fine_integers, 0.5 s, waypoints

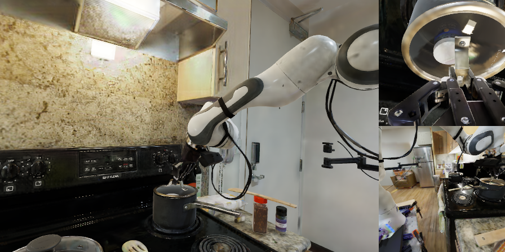R 735 -161 222, 47 -4 -88, 8 100 0, 18. Camera 342 505 439, 46 -89 1, -89 -46 4
73520,-16094,22227,1116,26501,-248,1808

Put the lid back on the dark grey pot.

73732,-15992,22322,1106,26555,-215,497
